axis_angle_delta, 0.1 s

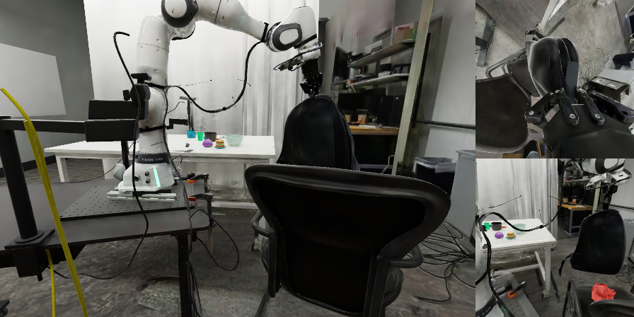R 693 -10 363, 34 17 -93, 84 39 38, 27. Camera 159 -926 330, 19 95 -24, 98 -20 0

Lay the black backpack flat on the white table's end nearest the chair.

position: 0.6 3.7 0.5; rotation: -0.08 -0.76 -0.64 5.9; gripper: 0.0
